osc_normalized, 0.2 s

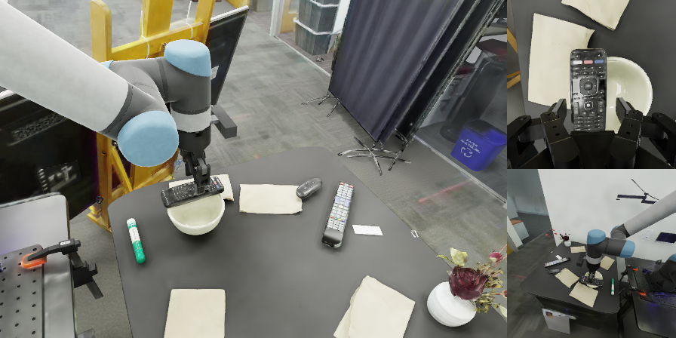R 489 113 114, -1 0 -100, 1 -100 0, 60. Camera 336 -394 613, 39 65 -66, 89 -45 8

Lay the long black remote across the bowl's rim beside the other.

[0.255, -0.117, 0.049, 0.000, -0.008, 0.112, -0.40]
